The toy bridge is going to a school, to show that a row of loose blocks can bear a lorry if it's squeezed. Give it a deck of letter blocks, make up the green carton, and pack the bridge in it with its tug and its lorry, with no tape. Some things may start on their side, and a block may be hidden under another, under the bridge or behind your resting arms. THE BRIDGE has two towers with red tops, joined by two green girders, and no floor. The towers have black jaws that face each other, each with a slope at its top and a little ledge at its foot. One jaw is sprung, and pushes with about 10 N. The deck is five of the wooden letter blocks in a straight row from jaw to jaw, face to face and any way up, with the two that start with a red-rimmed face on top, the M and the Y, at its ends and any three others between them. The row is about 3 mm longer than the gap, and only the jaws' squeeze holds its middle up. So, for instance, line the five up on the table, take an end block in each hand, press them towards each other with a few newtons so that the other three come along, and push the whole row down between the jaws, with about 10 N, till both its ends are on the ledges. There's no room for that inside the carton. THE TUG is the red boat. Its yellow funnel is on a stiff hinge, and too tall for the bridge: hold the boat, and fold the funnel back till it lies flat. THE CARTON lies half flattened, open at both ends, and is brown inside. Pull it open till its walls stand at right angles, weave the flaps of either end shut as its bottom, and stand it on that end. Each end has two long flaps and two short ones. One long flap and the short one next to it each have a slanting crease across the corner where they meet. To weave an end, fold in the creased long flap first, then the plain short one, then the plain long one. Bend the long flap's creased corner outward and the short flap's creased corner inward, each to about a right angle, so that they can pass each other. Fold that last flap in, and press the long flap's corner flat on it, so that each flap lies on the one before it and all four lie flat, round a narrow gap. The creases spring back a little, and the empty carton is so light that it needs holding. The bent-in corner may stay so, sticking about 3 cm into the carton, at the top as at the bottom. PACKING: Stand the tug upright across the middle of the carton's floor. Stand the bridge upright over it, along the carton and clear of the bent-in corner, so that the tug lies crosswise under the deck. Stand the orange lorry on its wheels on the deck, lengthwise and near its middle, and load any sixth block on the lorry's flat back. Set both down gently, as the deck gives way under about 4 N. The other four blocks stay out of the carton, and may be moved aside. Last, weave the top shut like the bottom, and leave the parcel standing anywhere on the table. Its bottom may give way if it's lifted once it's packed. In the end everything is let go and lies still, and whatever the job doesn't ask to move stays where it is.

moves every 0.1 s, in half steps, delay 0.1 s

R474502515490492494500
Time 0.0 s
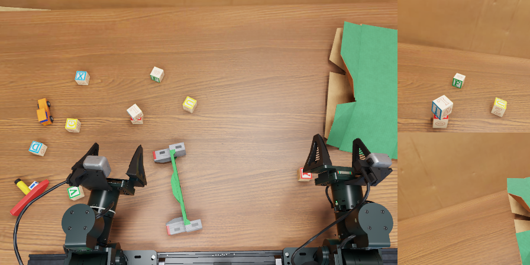C571 R571670305499502600594533500097 L454674303514510598598483488098

R447502528480486487500
R451500526482488486500
R456476528489492483494
R454466534491490482494
R461468530494492483500
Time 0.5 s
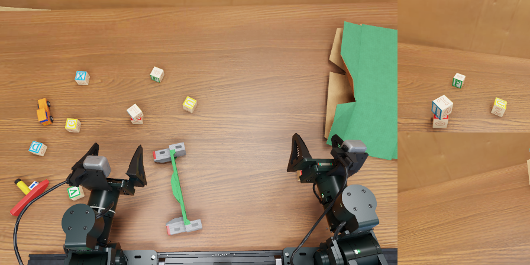C571 R560677310487522597596527507092 L454674303514510598598483488098

R457470534494490483500
R446468540493486481500
R455464535497488486500
R448470534495484485494
R438476537491480482494
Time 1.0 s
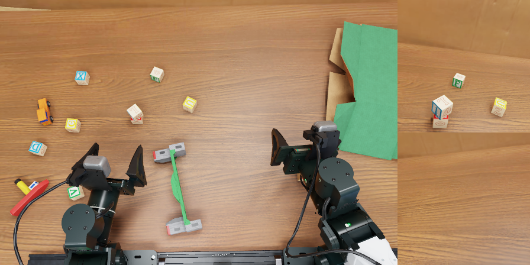C571 R551681314480536591597518514089 L454674303514510598598483488098

R446468535496482487500
R441478535492480484500
R432482538489474483500
R439474534496478487500
R434476534496476487493
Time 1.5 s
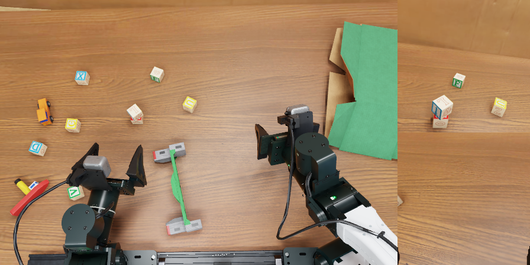C571 R540684320475552582597508524087 L454674303514510598598483488098

R425482539490472485493
R437478535495476489500
R431478536495472489500
R422484536491468486500
R406488546487462482493
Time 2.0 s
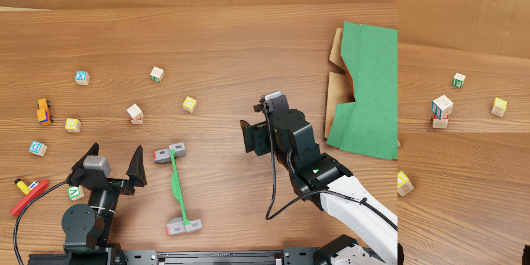C571 R530687325471565570593502537080 L454674303514510598598483488098

R404490545487460482493
R402488545488458484493
R402490545488458484500
R400492546489458486495
R399494545489456486500
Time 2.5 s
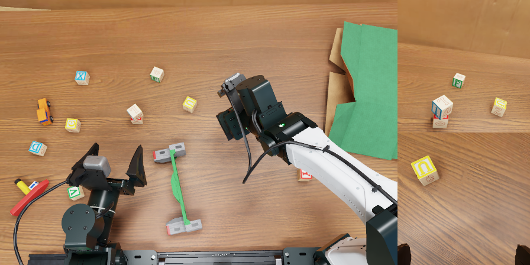C571 R515692333469581549582497557069 L454674303514510598598483488098

R401496544487456486495
R401496544487454486500
R401496544488454488495
R402498541490454489500
R424492530496466495500
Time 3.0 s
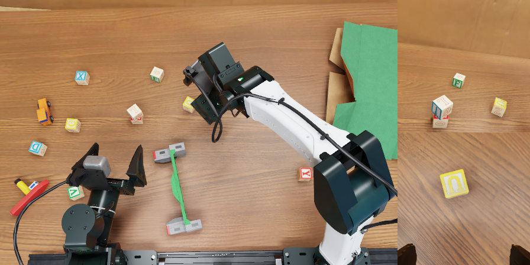C571 R502695339471591528567498574062 L454674303514510598598483488098

R431494527496468497500
R438494523496470495500
R435496527496472497500
R443500519497476499500
R457496512501482502500
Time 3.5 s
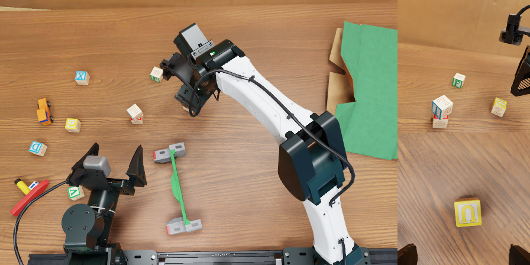C571 R492698344475596515554501584062 L454674303514510598598483488098

R468492507503488505500
R475488503503490505500
R477490502503492505500
R480500501503492505500
R482510500502494504500
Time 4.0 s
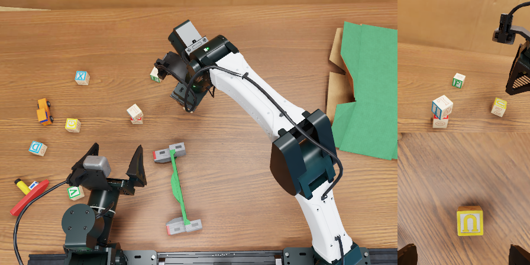C571 R490697344474595515551501586062 L454674303514510598598483488098

R486516498
R493522495
R497530490495496498500
R499524489
R497522495498498501500
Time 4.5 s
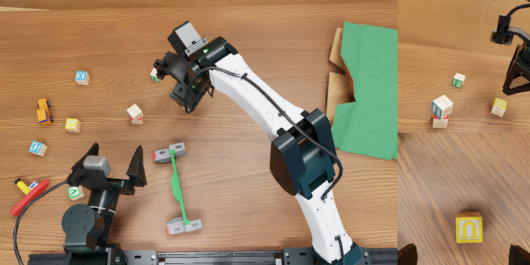C571 R489698345473595516550500586062 L454674303514510598598483488098

R497526499
R498522496
R498514496
R498514496
R498514496
R498514496
R498514496
R498514496
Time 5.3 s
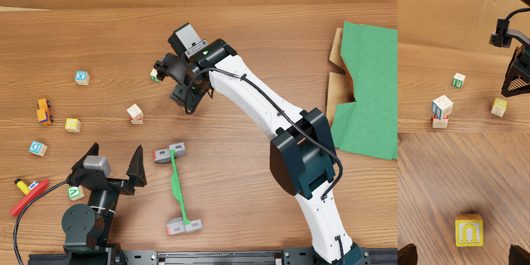C571 R489700345472595516550500587062 L454674303514510598598483488098

R501512497
R499508498
R500506500
R500502500
hold
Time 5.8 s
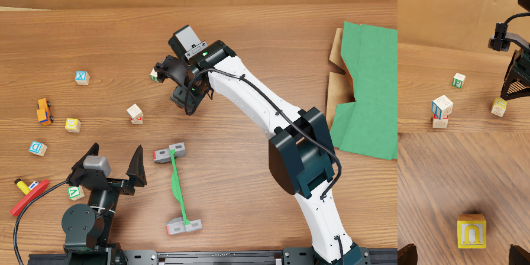C571 R489701345472595515550501587062 L454674303514510598598483488098

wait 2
R505522506503498501500
R511544513504494500500
R516540506
R512538503
R510536506
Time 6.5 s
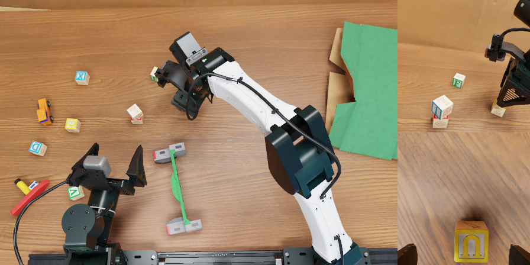C571 R489708345471594516546499589062 L454674303514510598598483488098

R510538506
R511536504
R511528504
R509522505
R509520505
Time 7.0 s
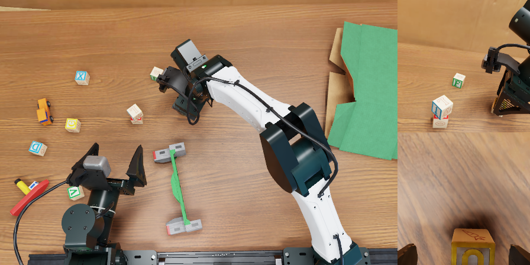C571 R489714345471594516546499589062 L454674303514510598598483488098

R509520505
R508518503
R506516504
R506512504
R506510504
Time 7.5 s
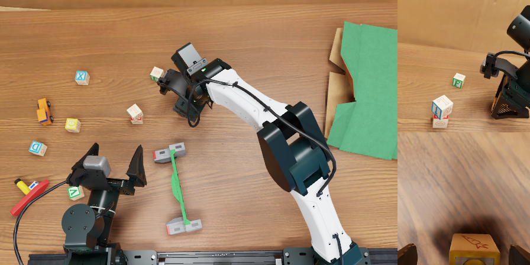C571 R489717345471594516546499589062 L454674303514510598598483488098

R505506502
R506504504
R506504504
R506504504
R506504504
R505502502
R506502504
R505500502
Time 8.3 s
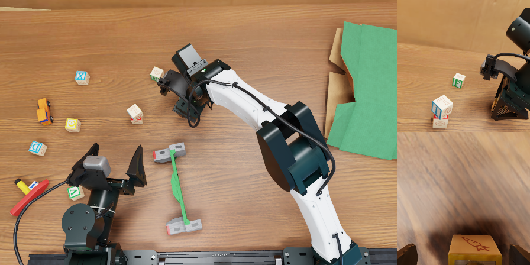C571 R489718345472595515546499589062 L454674303514510598598483488098

hold
hold
hold
hold
hold
R498498501500500500460 L505502502490508512500
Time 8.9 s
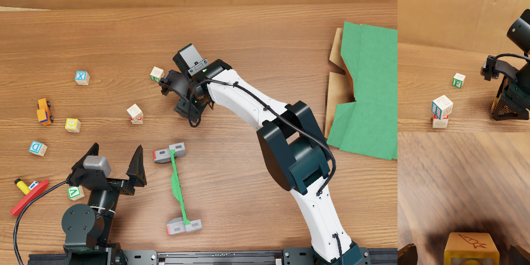C571 R490718345472595515546499589062 L454674303514510598598483488098

R498498501500500500460 L510504506482514522500
R499498503500500500472 L517502507478524533493
R499498503500500500483 L523492507482530536493
R499498503500500500484 L527494505484536537494
R498498501500500500484 L528496507484540537500
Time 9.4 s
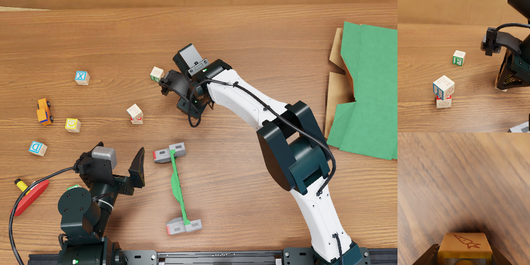C571 R490718345472595515546499589029 L456680304522532592598494479090

L529496508486544536495
R499496503 L529496508487546533500
R495468507504500503490 L528492507493544528495
R490438512508500507490 L524486508498540523500
R485410520514500511490 L521484507501536520500
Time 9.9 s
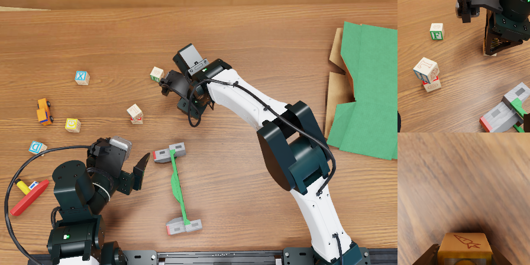C571 R490718345473595514546500589029 L460684305535550579590506457083

R484404521515500513490 L517482507503530514500
R503412496513492509490 L515484508503528512500
R521422470510482506490 L516486510501530511500
R539436443506474504490 L518490509500532509500
R533454448505476502490 L515486508502528508500
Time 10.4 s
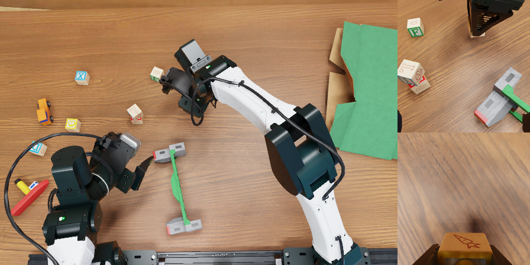C571 R493711341472595514542500591029 L462686305543558569581509442083

R534466446506474504490 L515486508503530505494
R537470440508470503490 L516486510503532505494
R545470429508468503490 L519490511502534504500
R532464447510472506490 L516486510504528503500
R532466447510472506490 L517488512504530500500
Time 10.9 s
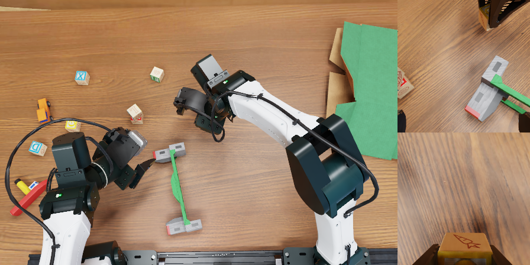C571 R502710328472596508528500596029 L465690305551565556570507429077

R537472440510470506490 L518486514506532499500
R545476427507466505490 L520492513504536498500
R532474447508472507490 L516488510507530496500
R530474448508472507490 L517486512508530494493
R534478441508470507490 L520488513509532491493
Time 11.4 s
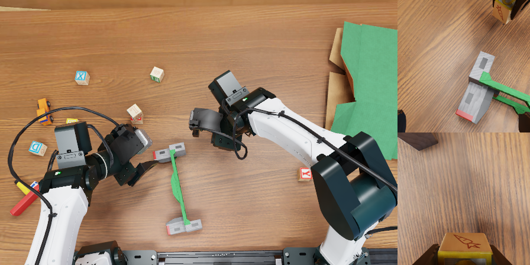C571 R510709317470595504514500599029 L467692306560566545557504418073

R543480428508466507490 L520494515506536490500
R530480448509472509490 L517490512508528489500
R515510471505480506490 L520492515511532486500
R502536486502488504490 L523494515511534481500
R504544485497492499490 L520494515511532481500
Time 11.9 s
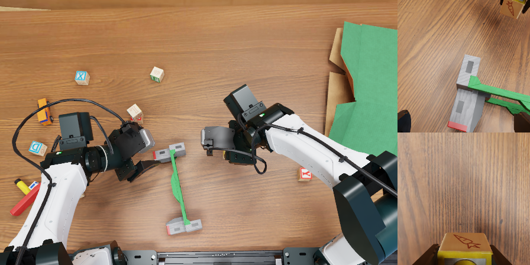C571 R516710309468595502502498600029 L470695307569564532542500409070

R506546481495494498490 L525496515516534474493
R506536484 L528498517518536469493
R503524488 L523496515515528472500
R503514488 L516484514516518479500
R503508488 L509474514517510485500
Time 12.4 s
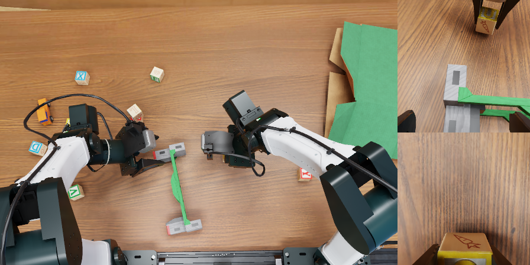C571 R516716308469595501501500600029 L474700308582554518523497403064

R503506488 L504476513513504489500
R503506488 L503480512506502490500
R504506489 L503492505505502491500
R500502491 L504502500503502492500
R498498496 L504512494
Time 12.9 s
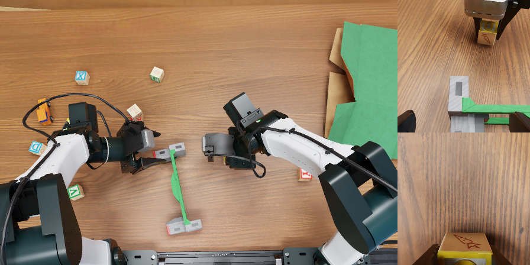C571 R516718307469595499499500600029 L475698308584550518521500402064

L504516489498500496500
R500496500 L504518485
R498496501 L505522487
R498496501 L505524491497500499500
R499496503 L503524492
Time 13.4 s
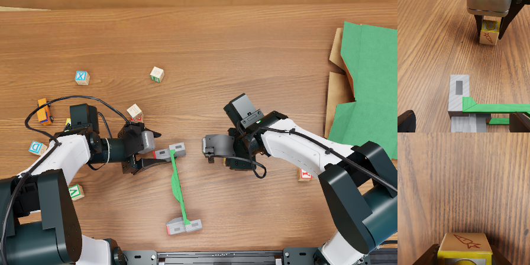C571 R516718306469595499499501600029 L475700309585550519521502402064

R498496501 L505518488
R498496501 L505514487
R500496500 L505512487
R498496501 L505512487
R499496503 L505512487
R499496503 L505510487
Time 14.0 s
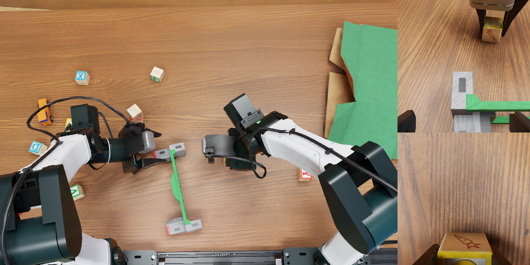C571 R516718306469595499499501600029 L475702309585550519521502402064

R499496503 L504508489
L502504495
L501502497
hold
hold
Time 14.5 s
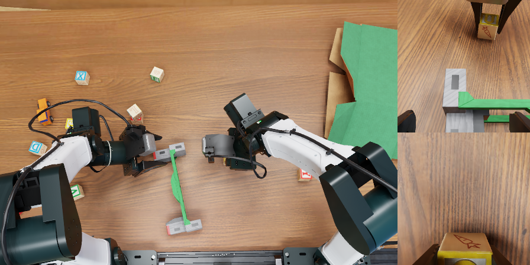C571 R516717306468595499499500600029 L475703308585550518521501402064

hold
R500498500500500500540 L502530499500498500500
R500498500500500500540 L501560502500496500500
R500498500500500500528 L502562495495496498500
R500500500500500500505 L503546492493496499500
L501532497
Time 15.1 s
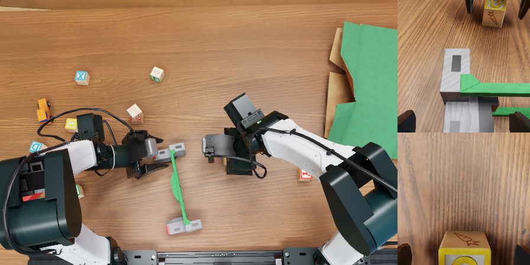C571 R516717306468595500499500600071 L475712308584549521523502403064

L499522498
L501516497
R491476513506500504500 L500508500
R482452527512500507500
R484424526512502507500
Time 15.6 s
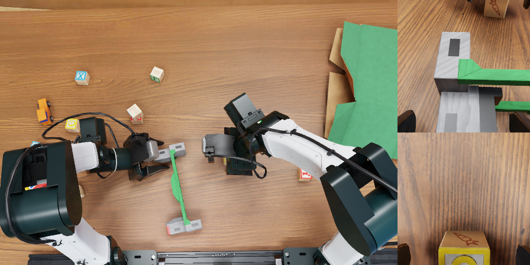C571 R516715307467594501499498600071 L475715308584549521523501403064

R486406522510502506500
R489422519509500505500
R510454506508516503500
R532482489503532501500
R551488482502546499500
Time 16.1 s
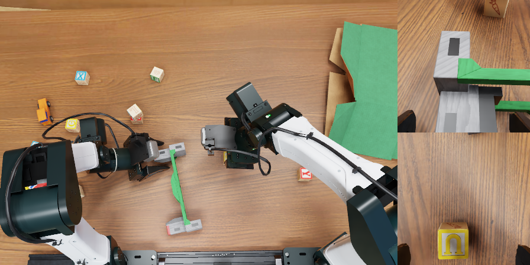C571 R516702308464593507503493600071 L475715308584549521523501403064

R560488486502554499500
R564486494503558501500
R566488494503560501500
R571492494503560501496
R574496493504558503500
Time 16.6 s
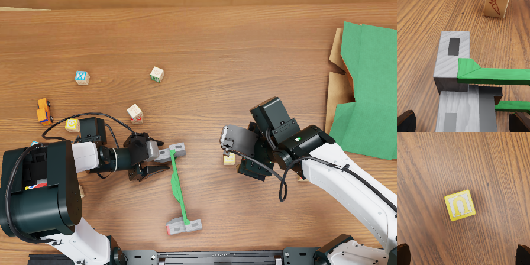C571 R527697304465591522534490593070 L475715308584549521523501403064

R579498493504558503500
R578498491503558505500
R580502490503558505500
R581504487502558504500
R581506487503556505495
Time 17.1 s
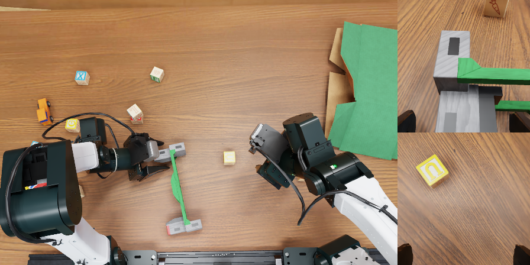C571 R541694302469587539564489576068 L475715308584550521523501403064

R580506486503556505495
R577510494501556506500
R572510505504554507500
R571516499502554508500
R570518488503554510500
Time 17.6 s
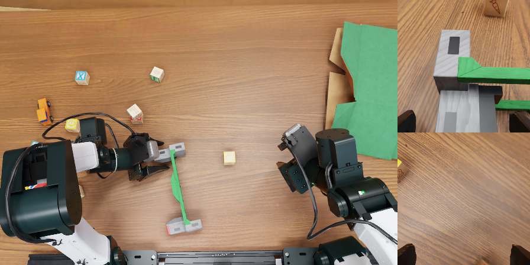C571 R554692301477582553586492550064 L475715308584550521523501403064

R567522483505554511500
R565526482505554511500
R558532483504554513494
R552534484504552513494
R537530489502540508500
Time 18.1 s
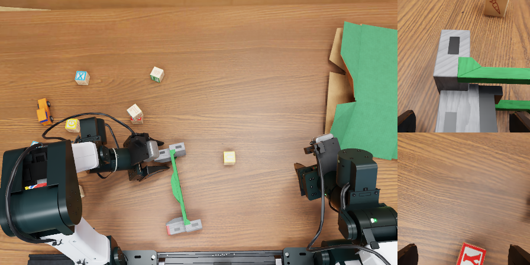C571 R564695297488576564598498521058 L475715308584550521523501403064

R526520494497526504500
R520516499496518500500
R515514499495512498500
R514514497495510498500
R513526496492508497500
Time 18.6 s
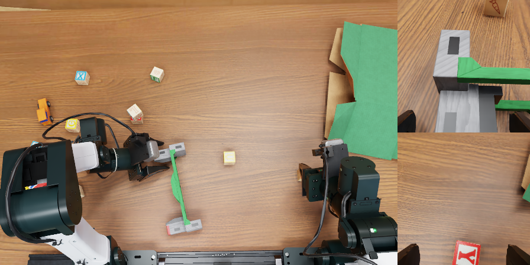C571 R566696297491574566599501513058 L475715308584550521523501403064

R512534497490506498500
R506536495490504498500
R505530496492502497500
R503520496495502498500
R501520497
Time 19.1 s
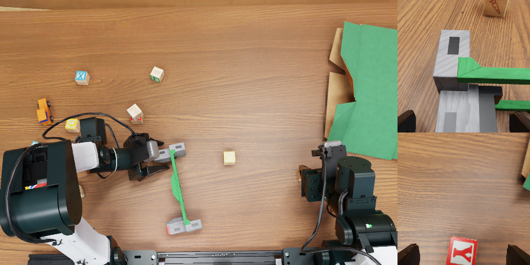C571 R567700296493577563599501510058 L475715308584550521523501403064

R501520497
R501524497
R501522497
R500516496
R500512496
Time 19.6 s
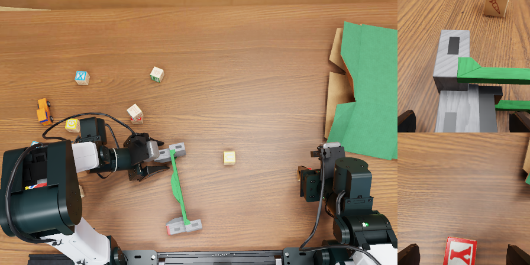C571 R567704296494577563600501509058 L475715308584550521523501403064

R499508498
R499506498
R499506498
R499506498
R499506498
